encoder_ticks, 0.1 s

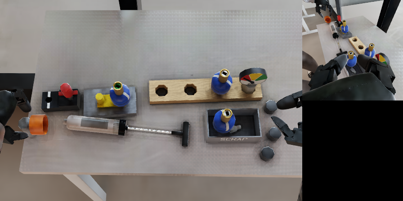R joints 1 -22 -26 -33 -17 50 36, 269 -219 185, 39 82 -42, 90 -43 0, 20, tips -11 69 128, -11 97 125, -47 42 59. L joints -29 74 -60 21 -14 3 14, 293 309 69, 1 -27 -96, 100 3 0, 48, tips 10 55 126, 10 112 133, 45 42 56. Camera 8 -4 865, 39 4 -92, 2 -100 -3
2062,1802,1747,1674,1857,2621,2455,20,-11,69,128,-11,97,125,-47,42,59,1715,2890,1363,2284,1894,2078,2212,48,10,55,126,10,112,133,45,42,56

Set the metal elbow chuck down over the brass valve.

2062,1802,1747,1674,1857,2621,2455,24,-11,69,128,-11,97,125,-47,42,59,1717,2854,1355,2334,1908,2056,2222,54,9,56,126,10,111,133,45,42,56
